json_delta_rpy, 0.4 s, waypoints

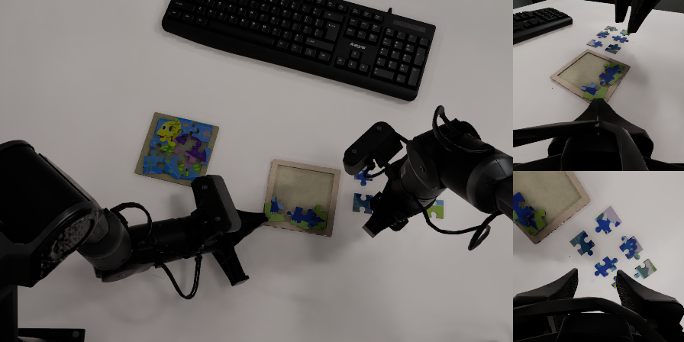R 243 -199 51, 5 1 -100, 70 -71 3, 53. L 219 4 15, 35 -77 -53, -91 -42 0, 0. Camera 7 -9 852, 33 2 -94, 3 -100 -1

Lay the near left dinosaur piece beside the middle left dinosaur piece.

{"right": {"position": {"x": -4.8, "y": 50.2, "z": -5.0}, "rotation": {"roll": -1.1, "pitch": 1.7, "yaw": -28.7}}, "left": {"position": {"x": -0.9, "y": 1.8, "z": -3.1}, "rotation": {"roll": 1.4, "pitch": 1.0, "yaw": 0.1}}}
